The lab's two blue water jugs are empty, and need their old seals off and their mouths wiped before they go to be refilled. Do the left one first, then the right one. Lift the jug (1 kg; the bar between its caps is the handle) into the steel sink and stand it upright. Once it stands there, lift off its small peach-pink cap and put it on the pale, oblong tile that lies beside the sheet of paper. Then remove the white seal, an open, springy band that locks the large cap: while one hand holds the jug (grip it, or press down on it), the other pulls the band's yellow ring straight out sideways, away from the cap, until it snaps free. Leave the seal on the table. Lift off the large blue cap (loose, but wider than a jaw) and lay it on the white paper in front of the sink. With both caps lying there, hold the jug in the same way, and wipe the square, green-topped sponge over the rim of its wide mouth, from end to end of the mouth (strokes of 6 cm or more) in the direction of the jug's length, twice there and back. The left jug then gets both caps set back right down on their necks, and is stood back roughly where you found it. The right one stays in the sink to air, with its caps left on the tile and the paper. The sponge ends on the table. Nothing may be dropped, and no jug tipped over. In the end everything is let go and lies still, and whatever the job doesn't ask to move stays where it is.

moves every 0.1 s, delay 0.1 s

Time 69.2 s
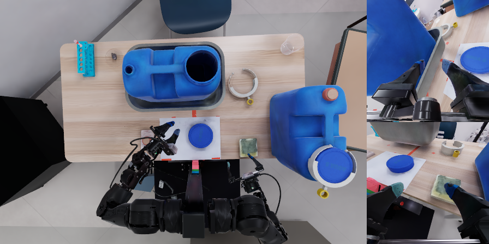C593 R554790202462535586592504540093e574718146 L486752244565532569539564434039e425721163

R528505487498514498500 L488467520512496509500e497498504
R527505488498514498500 L489468519511496508500
R526507488497514498500 L489468519511496509500
R528509487497515498500 L489466519512496510500
R525509488497514498500 L489468517511496509500
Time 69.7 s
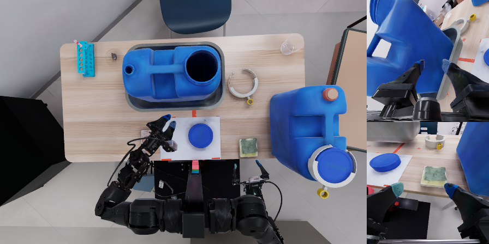C593 R564792197481537591598505518093e571718143 L483737252557528577532579448039e424720166

R517505493498508498500 L488468516511495509500
R510501498499503498500 L487466517511495510500
R509500500 L489469516510496508500
R509500500 L488469517511495509500
R508499500 L486468519512494510500
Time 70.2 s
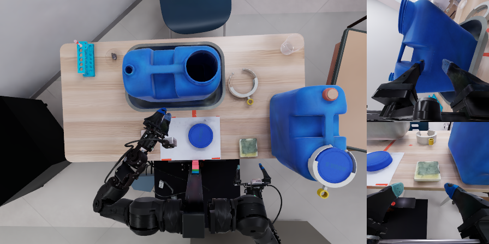C593 R567794195489539591599505510093e569719142 L479722259549523584522590463039e423720171

R508500500 L488471516510495508500
R505500500 L487474517510495509500
R503500500 L486476518510495509500
R503500500 L486478518509495508500
R502500500 L489488512505496505500
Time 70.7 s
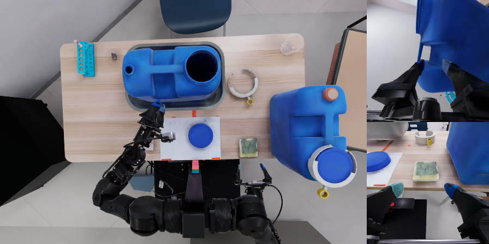C593 R568794195491539592600504508093e569719142 L475709267540514591509598481039e422719178

L490492512504496504500
L490494514504496505500
L489493514504496504500
L491494511504497503500
L492495510503497503500
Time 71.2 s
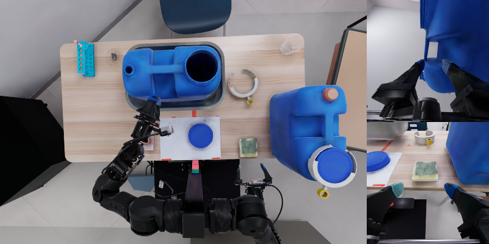C593 R569794195491539592600504508093e569719142 L472706272536511593502599487039e423719182

L492495510503497502500
L492494509503497502500
L492495509503497502500
L492495508502498501500
L493497505e496494502
